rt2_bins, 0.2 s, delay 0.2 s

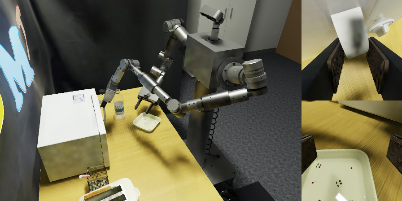R 359 -80 107, 71 55 -44, 61 -79 0, 77. L 589 -96 197, 44 -18 -88, -33 -94 3, 24. Camera 693 1007 954, -28 -78 -56, -94 34 0

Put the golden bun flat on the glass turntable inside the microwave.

0 128 128 128 128 128 128 1 127 128 127 129 127 127 110
